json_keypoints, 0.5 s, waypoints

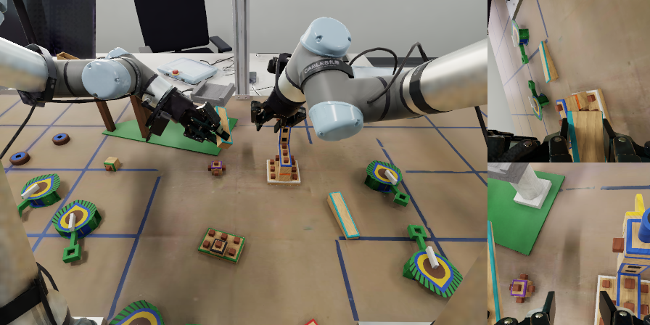R 537 -82 172, 42 25 -87, 13 -97 -22, 46. L 514 39 151, -19 -79 -58, 28 52 -81, 32. Camera -67 -31 587, 74 2 -67, 2 -100 -1
{"right": {"points": [486.7, -112.8, 276.8, 533.3, -50.4, 179.8, 541.7, -114.2, 165.2]}, "left": {"points": [536.7, 133.9, 220.6, 520.9, 52.2, 130.3, 506.3, 25.3, 172.2]}}

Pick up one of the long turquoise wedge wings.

{"right": {"points": [534.9, -42.2, 298.6, 557.2, 49.2, 217.1, 577.9, -6.5, 187.4]}, "left": {"points": [536.7, 133.8, 220.8, 516.4, 43.7, 143.4, 510.8, 33.4, 159.5]}}
